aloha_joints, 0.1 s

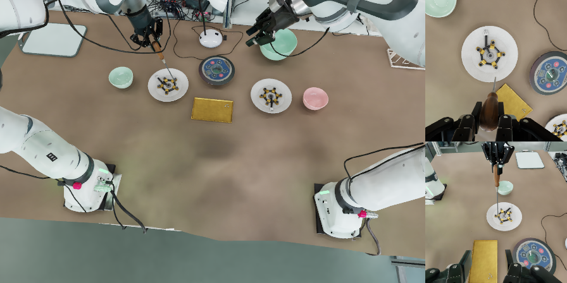R joints 34 -5 -1 -118 50 128 -84, 452 -86 419, -2 71 -71, 100 2 -1, 49. L joints -31 -8 5 -124 -11 121 -66, 464 269 331, 1 -20 -98, 72 -68 15, 24. Camera -230 -12 1044, 40 3 -92, 9 -100 1
[-0.547, -0.140, 0.094, -2.165, -0.188, 2.105, -1.153, 0.28, 0.589, -0.087, -0.022, -2.062, 0.870, 2.234, -1.473, 0.55]

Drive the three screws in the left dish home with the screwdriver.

[-0.526, -0.170, 0.083, -2.190, -0.084, 2.059, -1.308, 0.00, 0.588, -0.087, -0.021, -2.062, 0.870, 2.234, -1.473, 0.55]
